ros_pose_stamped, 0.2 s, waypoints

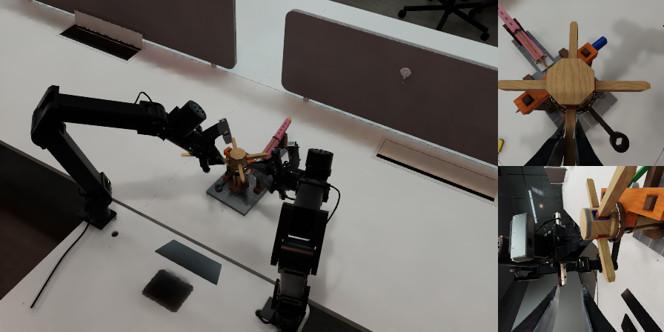R 235 -70 196, -1 98 -18, 0 -18 -98, 24. L 254 46 147, 43 -50 -75, -76 -65 0, 10. Camera -491 -472 1125, 58 33 -74, 50 -86 0
right_pose: {position: {x: 0.2351, y: -0.0697, z: 0.1965}, orientation: {x: -0.768, y: -0.001, z: 0.003, w: 0.640}}
right_gripper: {position: 0.0237}
left_pose: {position: {x: 0.2544, y: 0.0463, z: 0.1466}, orientation: {x: 0.851, y: -0.389, z: 0.322, w: 0.147}}
left_gripper: {position: 0.0097}

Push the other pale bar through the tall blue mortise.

right_pose: {position: {x: 0.2350, y: -0.0697, z: 0.1964}, orientation: {x: -0.768, y: -0.001, z: 0.003, w: 0.640}}
right_gripper: {position: 0.0242}
left_pose: {position: {x: 0.2533, y: 0.0473, z: 0.1446}, orientation: {x: 0.852, y: -0.389, z: 0.318, w: 0.145}}
left_gripper: {position: 0.0000}
